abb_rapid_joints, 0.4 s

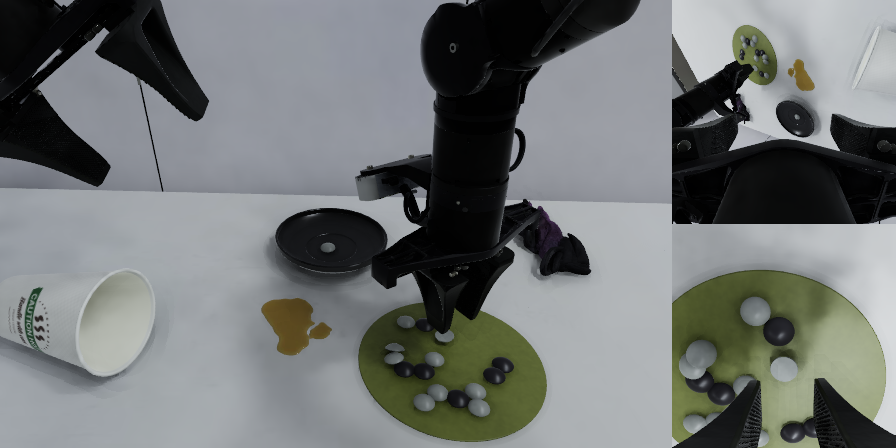R joints 28 123 -87 -3 58 -2, 360 -116 38, -3 -2 -100, 53 -85 0, 27. L joints -11 96 -67 -43 53 22, 351 124 203, 20 -59 -78, 21 81 -55, 100. Camera 10 -10 337, 86 -1 -52, 0 -100 1
T_ROB_R: MoveAbsJ [27.7,123.5,-86.9,-3.3,58.4,-2.4], vmax, fine, tool0;
T_ROB_R: g_MoveTo 26.8;
T_ROB_L: MoveAbsJ [-11.1,95.5,-67.5,-43.4,53.3,21.6], vmax, fine, tool0;
T_ROB_L: g_MoveTo 99.8;

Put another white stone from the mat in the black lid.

T_ROB_R: MoveAbsJ [27.6,125.8,-85.5,-3.2,53.9,-2.3], vmax, fine, tool0;
T_ROB_R: g_MoveTo 27.8;
